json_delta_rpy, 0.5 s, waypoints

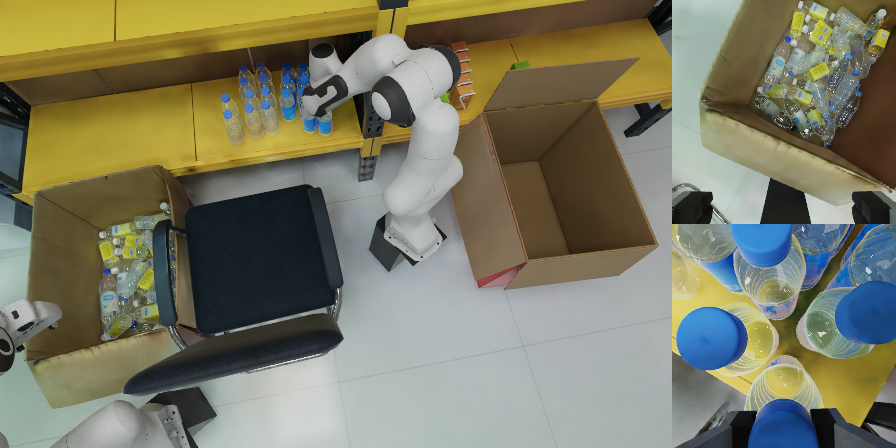R 494 -557 539, 2 0 -100, 5 -100 0, 30. L 325 534 689, -2 1 -100, -1 -100 -1, 78. Camera -223 -28 1734, 26 -22 -94, -63 -77 0

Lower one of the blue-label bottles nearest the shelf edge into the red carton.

{"right": {"position": {"x": -126.1, "y": 50.0, "z": 64.4}, "rotation": {"roll": -0.1, "pitch": -0.8, "yaw": -12.0}, "grip": 0.00}, "left": {"position": {"x": 0.0, "y": 0.0, "z": -0.1}}}
